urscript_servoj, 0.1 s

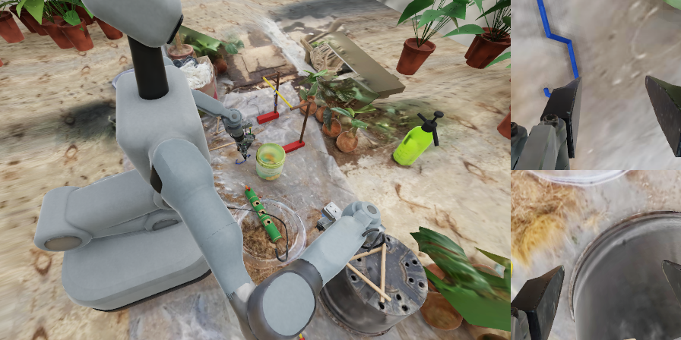R joints 1 18 -52 92 -3 -1 -73, 408 -406 290, -2 7 -100, 95 30 0, 68. L joints 62 -34 9 -99 -97 42 -40, 310 293 90, 12 -10 -99, 5 -99 11, 43. Camera 61 -565 1149, 21 56 -80, 94 -35 0
servoj([0.0251, 0.3059, -0.9142, 1.6048, -0.0565, -0.0242, -1.2659]) # right
rq_move(84) # right
servoj([1.0856, -0.5983, 0.1557, -1.7192, -1.6994, 0.7417, -0.6945]) # left
rq_move(147) # left

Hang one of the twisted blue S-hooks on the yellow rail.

servoj([0.1118, 0.2975, -0.8889, 1.5738, -0.1408, 0.0396, -1.3656]) # right
rq_move(93) # right
servoj([0.9132, -0.5928, 0.2820, -1.6626, -2.0053, 0.7208, -0.9819]) # left
rq_move(146) # left
